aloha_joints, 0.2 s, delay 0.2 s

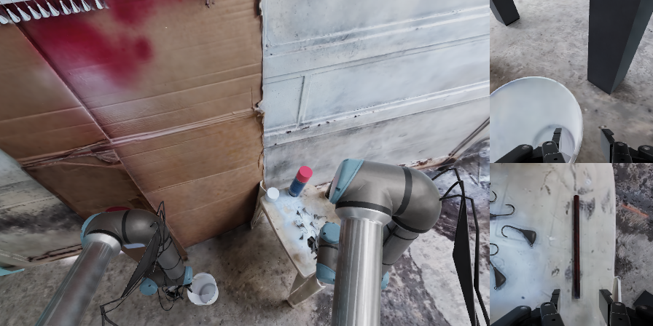R joints 81 -11 116 -194 -91 220, 424 -238 493, -3 -2 -100, -75 -67 3, 47. L joints 102 25 80 -166 -110 -23, 232 401 231, -38 -43 -82, -67 74 -8, 48. Camera 121 -12 1663, 56 11 -82, 11 -99 -6
[1.789, 0.439, 1.392, -2.890, -1.918, -0.402, 0.55, 1.421, -0.194, 2.029, -3.384, -1.588, 3.838, 0.54]

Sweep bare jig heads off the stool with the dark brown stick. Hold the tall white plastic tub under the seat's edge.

[1.753, 0.515, 1.327, -2.914, -1.935, -0.435, 0.50, 1.423, -0.131, 1.976, -3.394, -1.588, 3.840, 0.23]
